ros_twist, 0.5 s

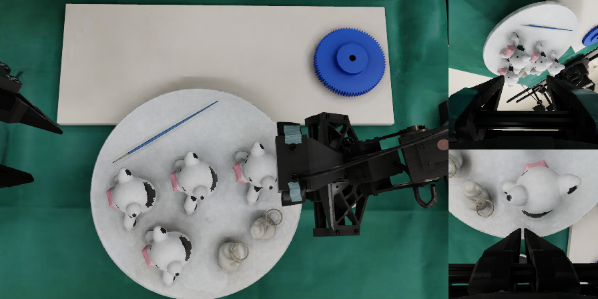R -56 -110 100, -2 42 -91, 100 4 0, 0. L -39 205 223, -3 -55 -83, 77 -55 34, 55. Camera -126 8 677, 20 -3 -98, 1 -100 3

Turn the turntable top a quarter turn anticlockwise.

right_twist: {linear: {x: -0.002, y: 0.000, z: 0.000}, angular: {x: 0.00, y: 0.00, z: 0.00}}
right_gripper: {position: 0.000}
left_twist: {linear: {x: 0.000, y: 0.000, z: 0.000}, angular: {x: 0.00, y: 0.00, z: 0.00}}
left_gripper: {position: 0.056}
